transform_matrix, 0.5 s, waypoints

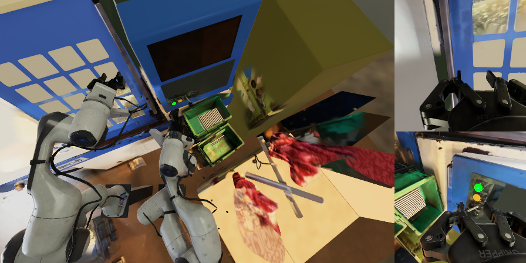R 464 -317 492, 87 -1 -49, 47 29 83, 50. L 573 -43 672, 94 9 -34, -10 100 -1, 60. Camera 157 -420 1206, 28 0 -96, 0 -100 0
right matrix: -0.131 0.475 0.870 0.464 0.957 0.288 -0.014 -0.317 -0.257 0.831 -0.492 0.492; gripper: 0.050
left matrix: -0.340 -0.098 0.935 0.573 -0.040 0.995 0.090 -0.043 -0.939 -0.007 -0.343 0.672; gripper: 0.060

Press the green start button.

right matrix: -0.128 0.479 0.868 0.469 0.957 0.289 -0.018 -0.317 -0.259 0.829 -0.496 0.493
left matrix: -0.340 -0.097 0.935 0.573 -0.039 0.995 0.089 -0.043 -0.940 -0.006 -0.342 0.672
